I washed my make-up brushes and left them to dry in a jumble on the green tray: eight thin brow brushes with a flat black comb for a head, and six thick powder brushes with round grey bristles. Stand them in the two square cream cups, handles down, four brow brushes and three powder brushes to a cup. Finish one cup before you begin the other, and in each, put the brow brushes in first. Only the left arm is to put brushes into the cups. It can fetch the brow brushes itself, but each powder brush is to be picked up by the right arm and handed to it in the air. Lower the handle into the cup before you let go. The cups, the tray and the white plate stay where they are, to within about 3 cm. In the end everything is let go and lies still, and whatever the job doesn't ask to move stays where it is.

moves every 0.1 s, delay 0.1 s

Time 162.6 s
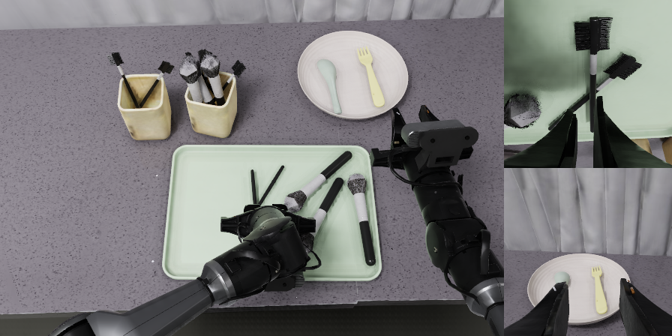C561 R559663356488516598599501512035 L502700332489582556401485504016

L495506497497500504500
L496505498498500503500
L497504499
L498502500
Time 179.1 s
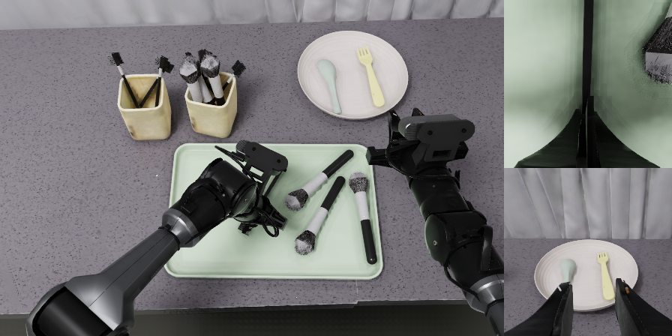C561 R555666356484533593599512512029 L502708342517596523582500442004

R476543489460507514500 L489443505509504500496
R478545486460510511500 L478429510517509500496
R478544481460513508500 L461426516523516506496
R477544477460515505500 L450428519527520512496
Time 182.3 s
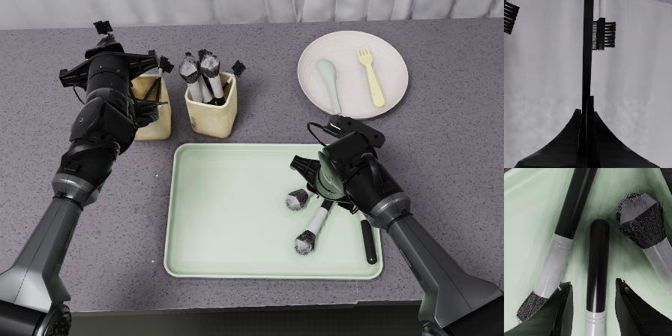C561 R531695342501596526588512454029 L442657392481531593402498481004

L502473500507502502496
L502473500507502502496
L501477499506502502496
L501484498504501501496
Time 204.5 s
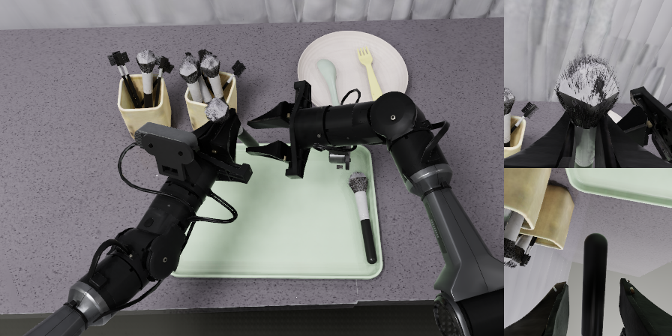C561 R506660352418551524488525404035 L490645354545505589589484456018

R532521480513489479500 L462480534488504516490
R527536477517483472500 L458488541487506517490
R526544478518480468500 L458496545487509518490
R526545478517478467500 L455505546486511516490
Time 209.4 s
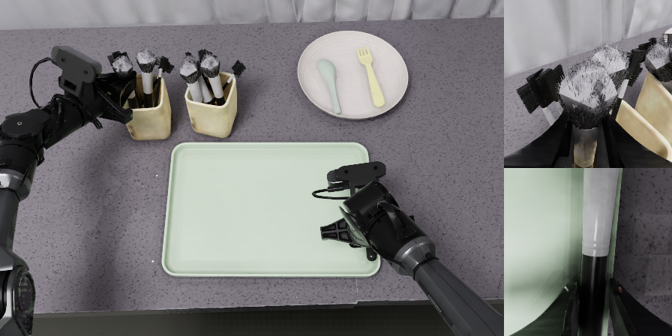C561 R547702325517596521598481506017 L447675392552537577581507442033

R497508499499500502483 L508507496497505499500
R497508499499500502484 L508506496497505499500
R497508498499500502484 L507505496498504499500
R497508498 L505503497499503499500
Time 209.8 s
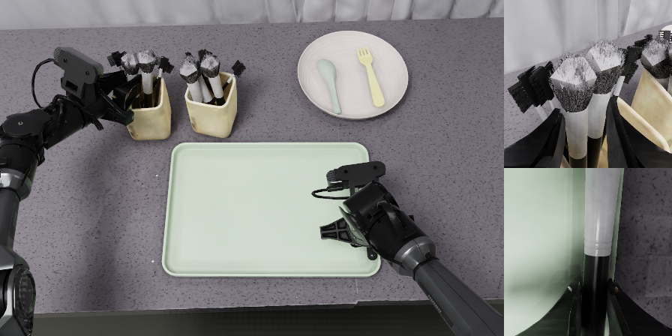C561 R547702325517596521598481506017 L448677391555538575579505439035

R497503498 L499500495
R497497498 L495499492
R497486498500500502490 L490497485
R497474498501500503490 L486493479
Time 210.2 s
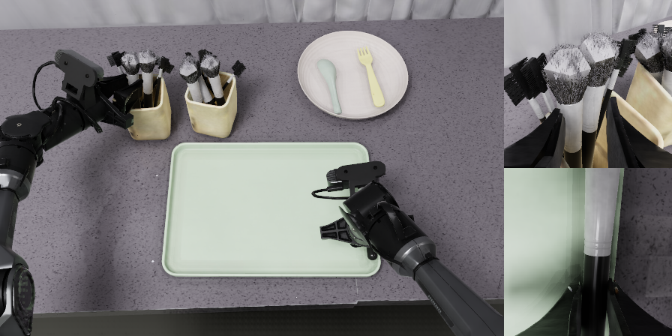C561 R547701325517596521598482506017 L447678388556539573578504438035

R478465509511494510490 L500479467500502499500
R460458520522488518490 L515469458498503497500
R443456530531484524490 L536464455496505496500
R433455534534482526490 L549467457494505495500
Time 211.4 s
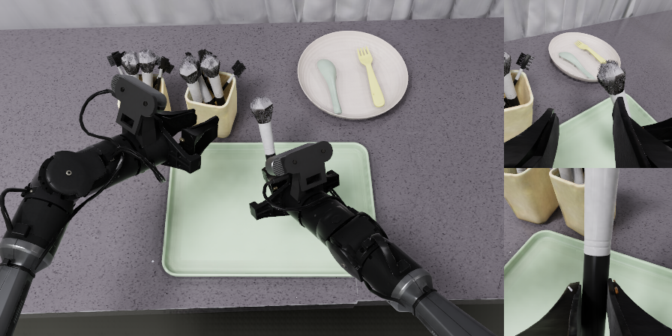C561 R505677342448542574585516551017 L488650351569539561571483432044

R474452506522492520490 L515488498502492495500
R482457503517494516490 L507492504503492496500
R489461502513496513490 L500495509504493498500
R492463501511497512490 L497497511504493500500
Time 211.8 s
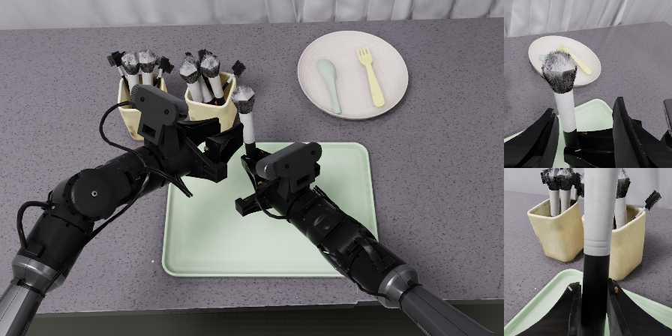C561 R500675344440528575580516558017 L494647347569537562571477434044

R494464500510498511490 L495498512504494500500
R495465501509499511490 L495498512505494500500
R496465501509499511490 L494497513505494500500
R496465501509499511490 L494497513505494500500
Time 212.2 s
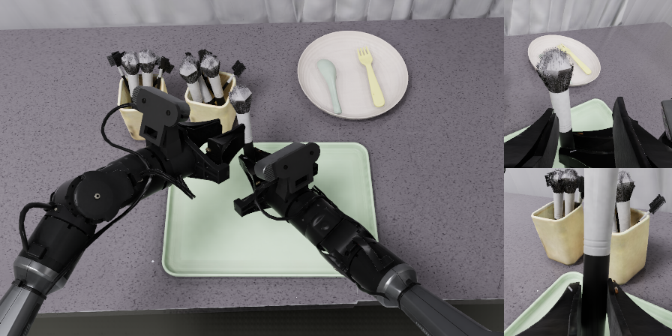C561 R499674344439527575579516559017 L493647347568537563572477435044

R496468500508499510490 L495496511504495500500
R497472500507499508490 L497498508503496501500
R498478500505500506490 L498500506502498501500
R499483500504500504490 L499501504
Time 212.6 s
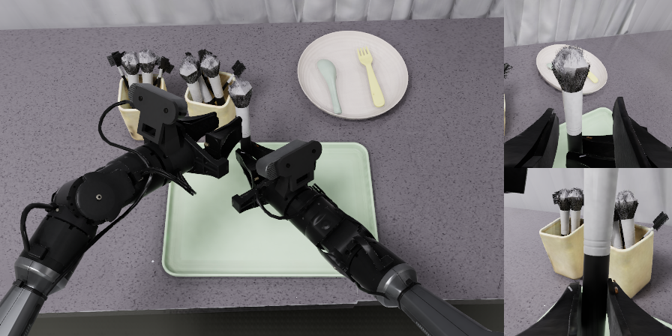C561 R498669345437519575578519560017 L492646349566535567575480436044

R500490499 L499502503
R500496499 L500502502
L500502502
hold
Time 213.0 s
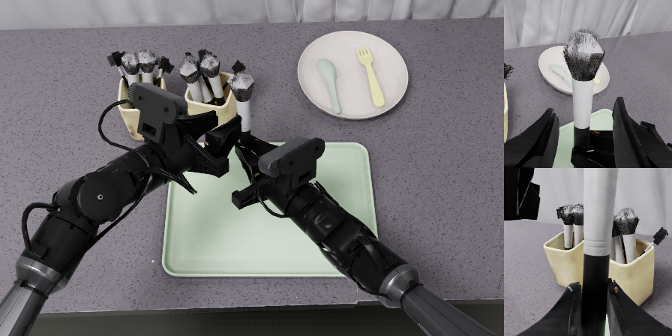C561 R498667345437516576577519561017 L492646349566535567575480437044

hold
hold
hold
L507500510
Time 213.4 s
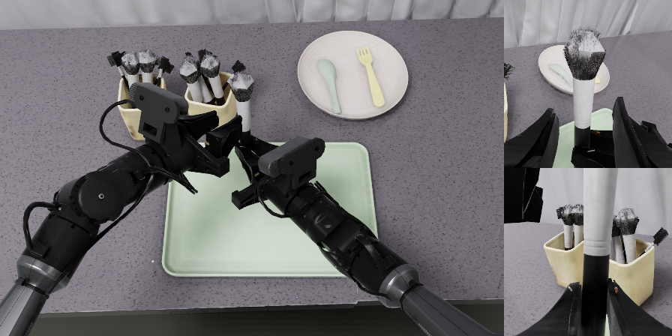C561 R498667345437516576577519561017 L492647350566535567575480437044

L514500521
L517499524499500500500
L517498521
L513496513
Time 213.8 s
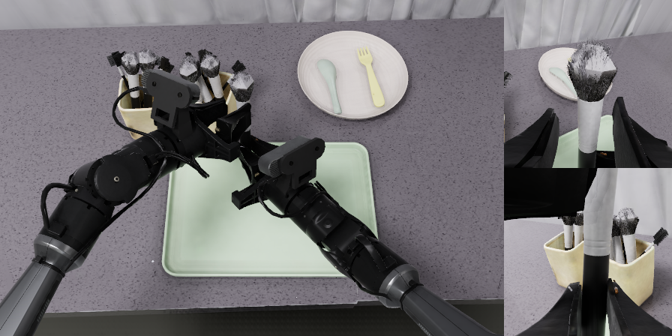C561 R498667345437516576577519561017 L497648358565536567575480437044

L509496506
L506496500
L504495497
L503494496501501501460
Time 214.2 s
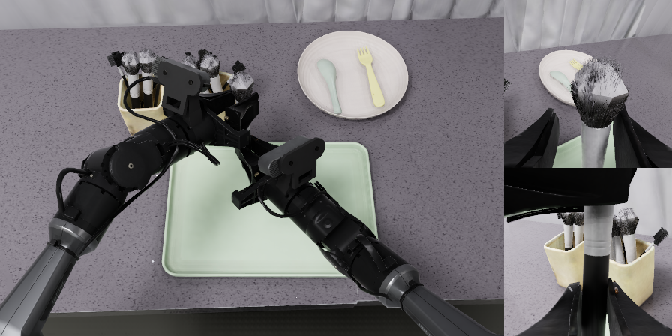C561 R498667345437516576577519561017 L498649360565536567576479438037

L502494495501501501460
L502494495501502501470
L498495498501501501482
L499495498501500501482
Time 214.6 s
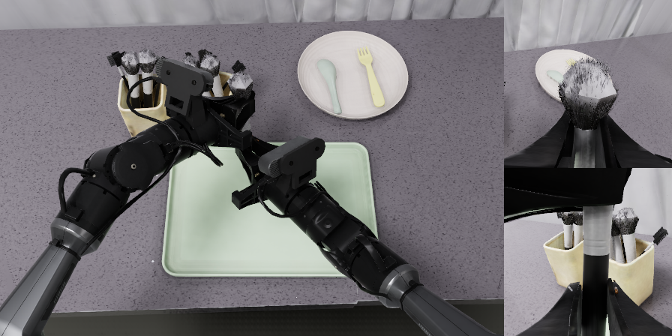C561 R498667345437516576577519561017 L499648360566536566575479437018

L499496498501500501482
R500500500500500500520 L499496498
R501500501500500500520 L499496498
R501500501500500500515 L499497499
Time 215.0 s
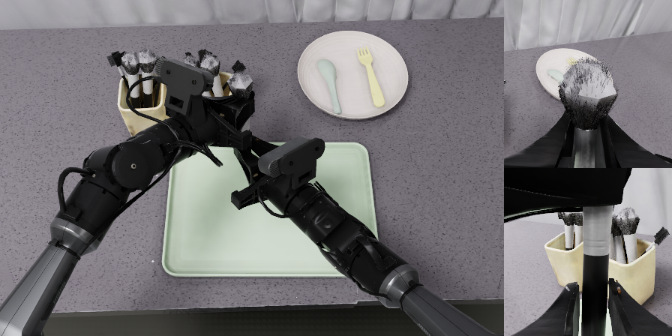C561 R498667344437516576577520561034 L499648360565537566575480437018

L499496499
L500496499
L500497499
hold
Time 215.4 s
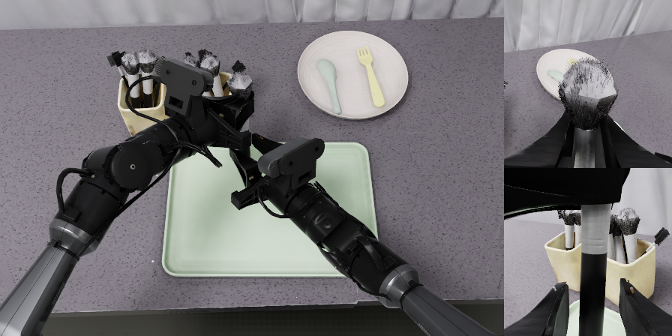C561 R498667345436516576577519561035 L499648359565537566575481437018

R505498495
R510496489
R517494480 L481485501502502501490
R523493474 L462469502504505503490
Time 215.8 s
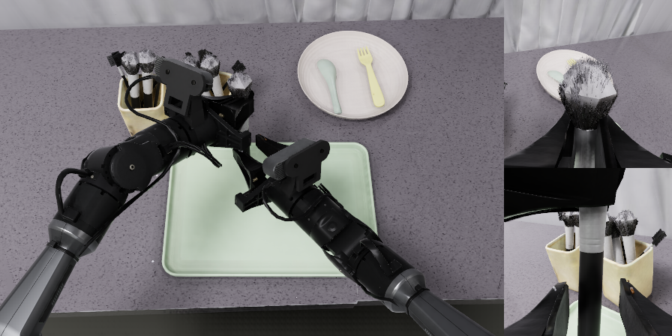C561 R501665341436515576577519561035 L498647359566537566575481436018

R536495490499505498500 L447464512509508506490
R548500509498510498500 L441468520512511507490
R556507526497515498500 L444485532514512507490
R558512533496517498500 L448503542514512506490
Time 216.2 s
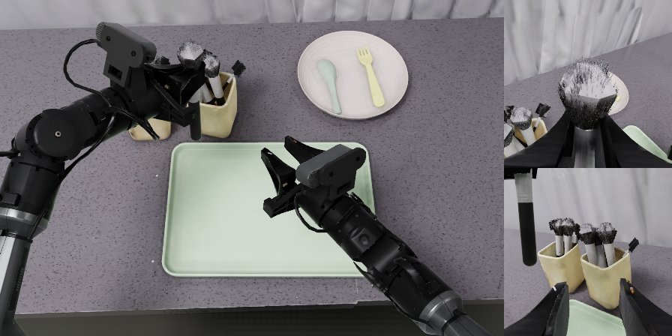C561 R515660341443512581582519555035 L477633366567532567571497430018

R548513530497514498500 L455520548513510503490
R538512524497512498500 L458527550512508500490
R525512517497508499500 L470526541509506498490
R515512513497505499500 L480521530506505496490
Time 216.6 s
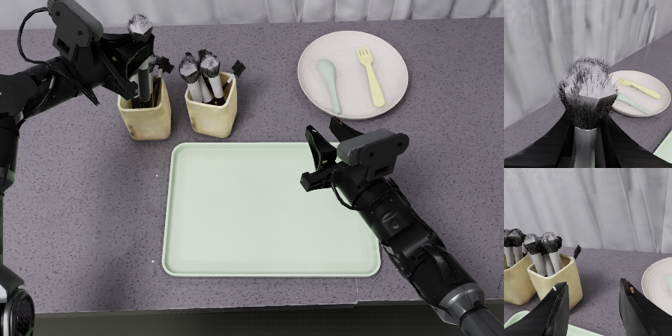C561 R528660348455512588589518543035 L459641383568526568567513427018

R508512509497503499500 L493512515504505496490
R503512507497502499500 L500505506502505495490
R500512506497501499500 L505499499501505495490
R500512506497501500500 L507496496500505495490
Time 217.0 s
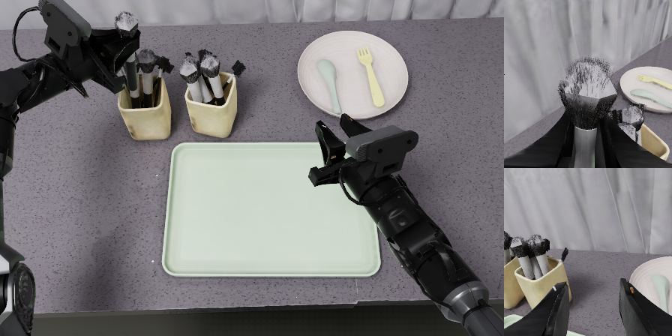C561 R530660349456512589589517541035 L455646389568524569567515428018

R500512505496501500500 L507495494499505495490
R499512505496501500500 L507495494499504495490
R500509504 L507496493499505495490
R500506503 L508497493499505495490
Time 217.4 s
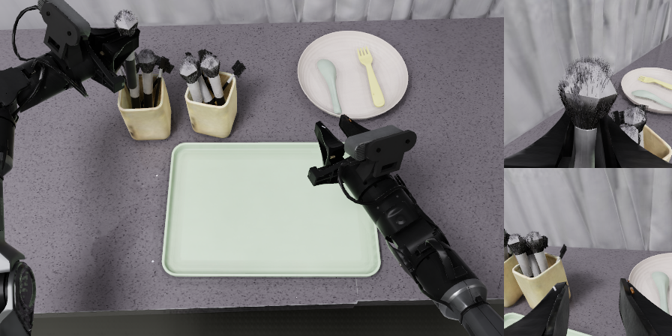C561 R530662350457514589590519540035 L455645389569523569567515428018

R500503501 L507498494499504496490
L505500496499503497490
L503501497
L502501498
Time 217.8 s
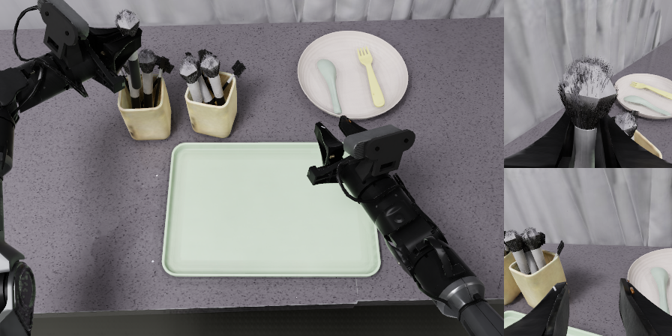C561 R530663351457516589590519540035 L457644388572521567565513425018

hold
hold
hold
L499512501
L498524502500500499490
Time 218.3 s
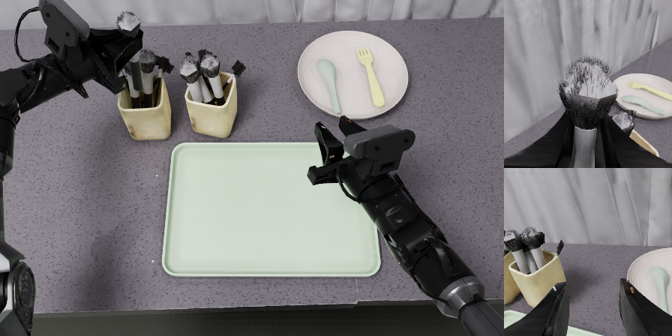C561 R530663351457516589590519540035 L457647388573521565565511425018

L497535502
L495539502
L494536501
L494533500
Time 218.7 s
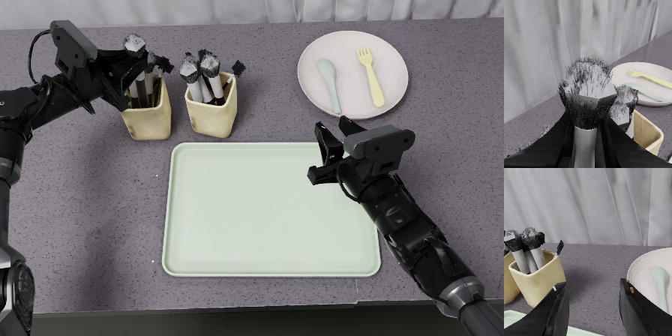C561 R530663351457516589590519540035 L456661388572521566566510426018

L496531499
L498532498
L499529498
L500524497
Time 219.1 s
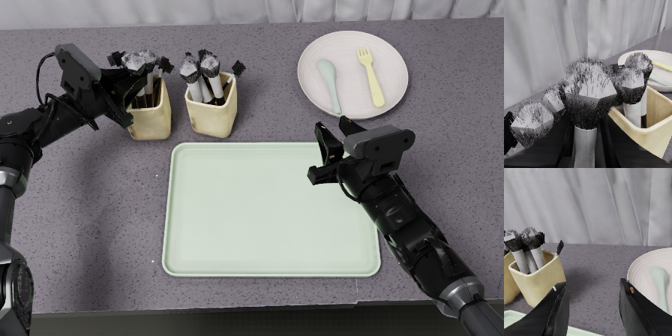C561 R530663351457516589590519540035 L454670388571521568567511427018

L501516497
L502510496
L504505496501503499490
L505502495501503499490
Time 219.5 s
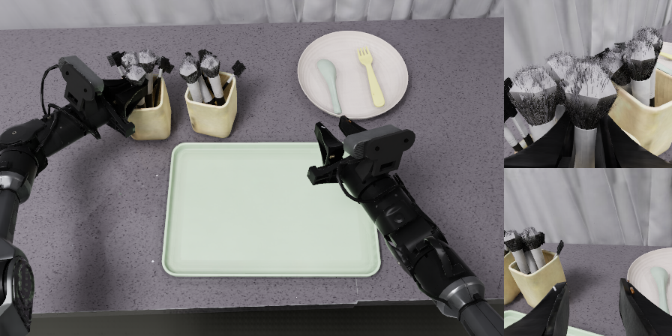C561 R530663351457516589590519540035 L453675388570521569568512428018

L505500495500504499518
L505499496500504499518
L505498496500504499514
L505498495501504499500
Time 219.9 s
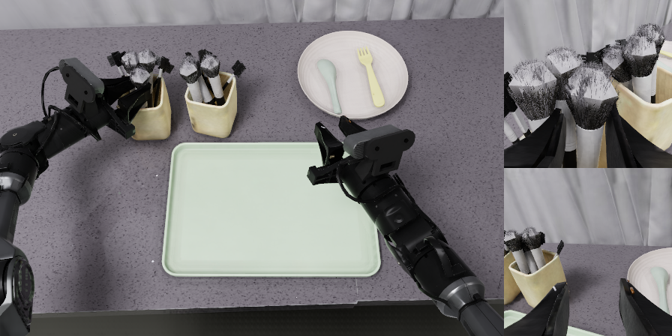C561 R530663351457516589590519540035 L453676388569521569568512428035

L505498495501504499500
L505498496501503499500
L504499497
L499498495
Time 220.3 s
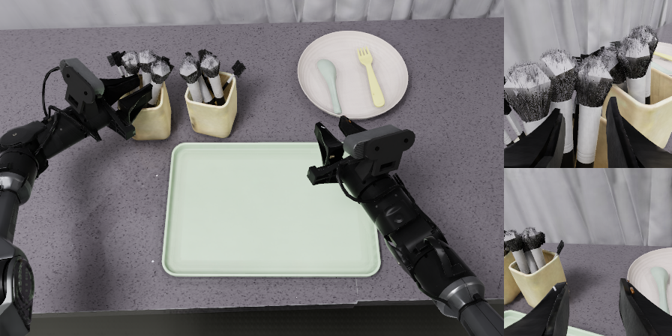C561 R530663351457516589590519540035 L454675387571520567566512426035

L494497492
L487496487
L483492482
L471479470501496501500
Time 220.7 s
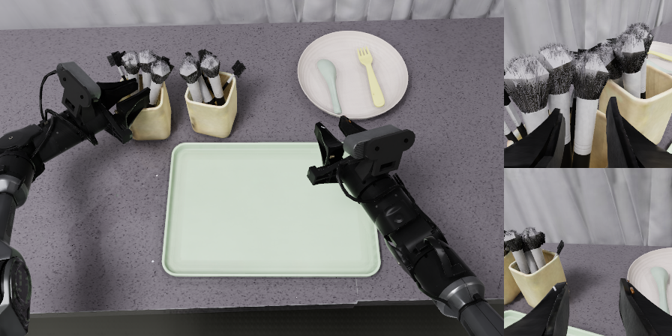C561 R530663351457516589590519540035 L450674383571520567567510426035

L461470460502491502500
L463471460502490502500
L470477466501491501500
L483489477500494501500
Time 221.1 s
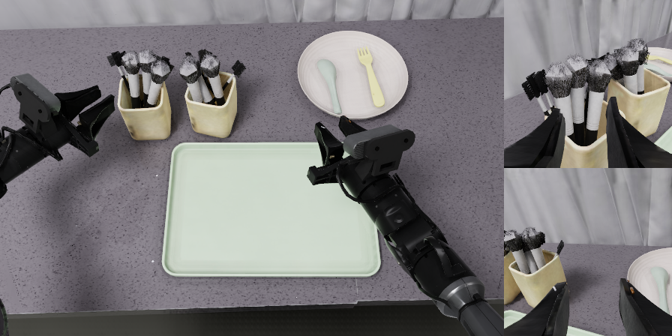C561 R530663351457516589590519540035 L437664372563518575574514434035

L491497484499497501500
L496502491
L498505496
L499506498
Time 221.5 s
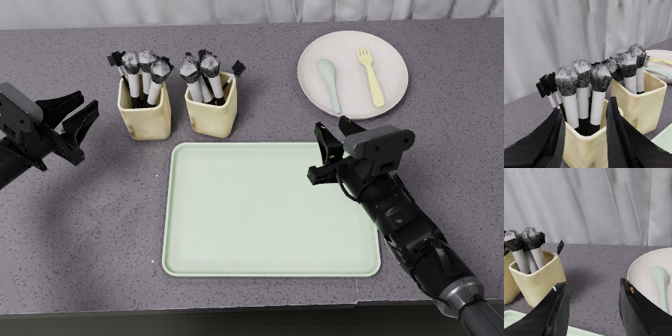C561 R530663351457516589590519540035 L436662369562518577575515436035

L500506499
L500506499
L500506499
L500505499
L499503499
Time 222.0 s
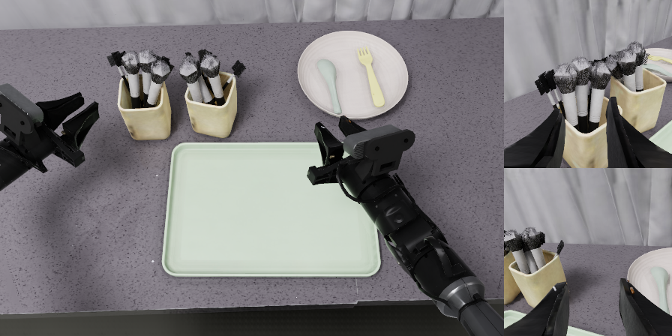C561 R530663351457516589590519540035 L436663369562519576575514436035

hold
hold
hold
hold
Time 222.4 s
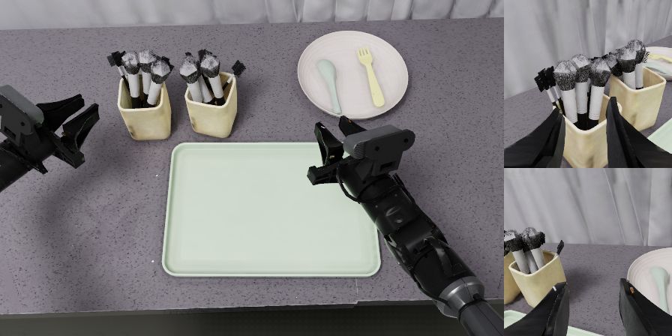C561 R530663351457516589590519540035 L436663369562519576575514436035

hold
hold
hold
hold
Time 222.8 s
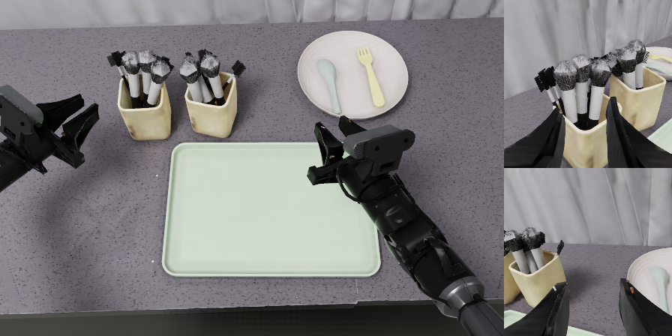C561 R530663351457516589590519540035 L436663369562519576575514436035

hold
hold
hold
hold
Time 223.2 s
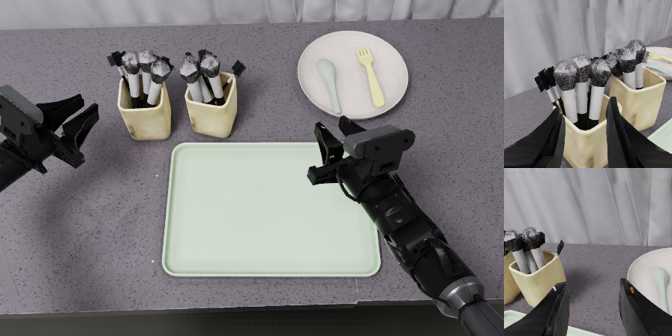C561 R530663351457516589590519540035 L436663369562519576575514436035

hold
hold
hold
hold
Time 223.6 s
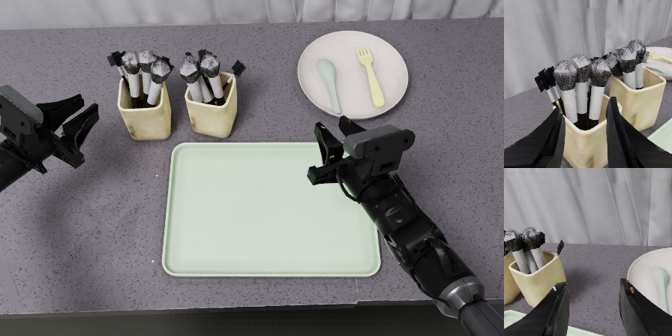C561 R530663351457516589590519540035 L436663369562519576575514436035

done
